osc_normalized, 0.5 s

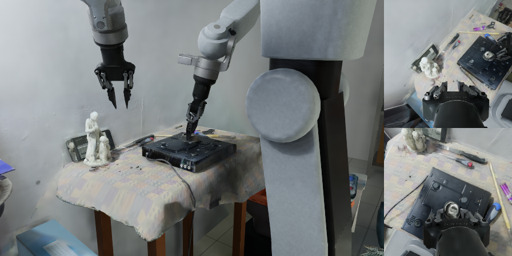R 354 -42 63, 22 11 -97, 43 -90 0, 45. L 399 182 190, 27 -32 -91, -76 -65 0, 28. Camera -238 682 352, 60 -75 -27, -78 -63 0

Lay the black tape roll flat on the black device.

[-0.005, 0.003, -0.067, 0.000, 0.000, 0.000, 0.39, 0.000, 0.000, 0.000, 0.000, 0.000, 0.000, 0.45]
